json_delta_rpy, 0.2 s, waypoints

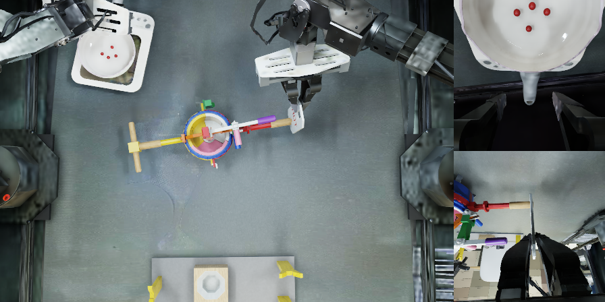R 129 -126 144, -50 -8 -86, 17 -99 -1, 4. L 319 242 107, 49 -9 -87, 18 98 0, 51. Camera 0 7 849, 7 0 -100, 0 -100 0

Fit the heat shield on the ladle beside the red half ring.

{"right": {"position": {"x": -1.2, "y": 3.4, "z": 0.1}, "rotation": {"roll": -0.9, "pitch": 0.0, "yaw": -0.2}, "grip": 0.00}, "left": {"position": {"x": -0.6, "y": -0.5, "z": -0.8}, "rotation": {"roll": 0.0, "pitch": 0.4, "yaw": 0.2}, "grip": 0.83}}
